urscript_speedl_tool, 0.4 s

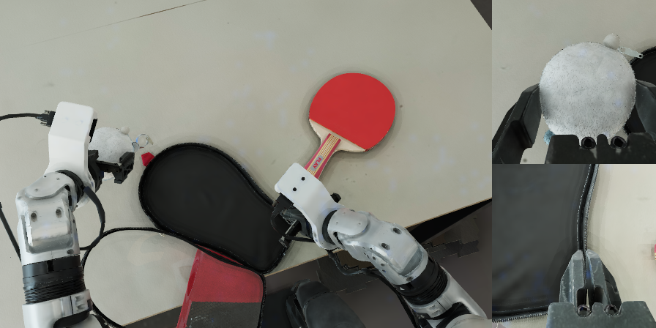R 61 680 214, -56 70 44, 62 1 78, 3. L -222 606 285, 13 67 73, 99 0 -17, 78. Camera 701, 0 92 40, 100 0 0

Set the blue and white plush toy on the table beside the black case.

speedl(in_tool([0.058, -0.119, 0.048, -0.05, 0.02, -0.02]), a=5) # right
rq_move(255) # right
speedl(in_tool([0.010, 0.032, -0.013, -0.08, -0.02, 0.09]), a=5) # left
rq_move(103) # left
